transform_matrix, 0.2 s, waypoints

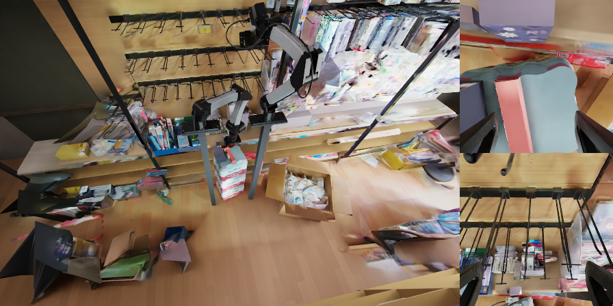R 274 -132 806, 83 -1 -55, 0 -100 2, 98. L 177 -22 112, 26 -2 -97, 12 -99 5, 73. Camera -742 163 1234, 59 -11 -80, -18 -98 0
right matrix: 0.553 0.003 0.833 0.274 0.015 -1.000 -0.006 -0.132 0.833 0.016 -0.553 0.806; gripper: 0.098
left matrix: 0.959 0.119 0.255 0.177 0.128 -0.992 -0.016 -0.022 0.251 0.048 -0.967 0.112; gripper: 0.073

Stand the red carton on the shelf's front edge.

right matrix: 0.552 0.002 0.834 0.274 0.013 -1.000 -0.006 -0.132 0.834 0.015 -0.552 0.806
left matrix: 0.979 0.181 0.089 0.153 0.185 -0.982 -0.043 -0.025 0.080 0.058 -0.995 0.109; gripper: 0.063
